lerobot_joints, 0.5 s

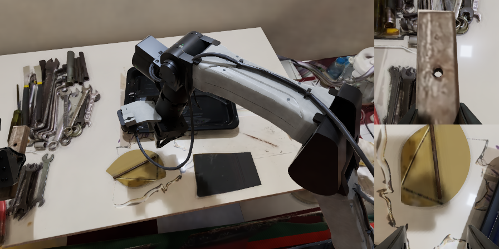R joints 42 131 127 -75 -20 -60, 324 48 130, -10 38 -92, 97 24 -1, 47. L joints 9 63 51 -40 7 7, 300 350 166, 62 -1 -79, 0 -100 1, 30. Camera 48 28 614, 52 -10 -85, -18 -98 1
{"right_j1.pos": 41.6, "right_j2.pos": 131.1, "right_j3.pos": 127.0, "right_j4.pos": -75.1, "right_j5.pos": -20.4, "right_j6.pos": -60.0, "right_grip.pos": 48, "left_j1.pos": 9.4, "left_j2.pos": 63.4, "left_j3.pos": 50.7, "left_j4.pos": -39.7, "left_j5.pos": 6.5, "left_j6.pos": 7.2, "left_grip.pos": 30}

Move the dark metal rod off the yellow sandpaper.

{"right_j1.pos": 42.8, "right_j2.pos": 138.0, "right_j3.pos": 137.1, "right_j4.pos": -79.3, "right_j5.pos": -22.7, "right_j6.pos": -64.7, "right_grip.pos": 47, "left_j1.pos": 9.7, "left_j2.pos": 63.4, "left_j3.pos": 51.1, "left_j4.pos": -39.4, "left_j5.pos": 6.4, "left_j6.pos": 7.6, "left_grip.pos": 0}
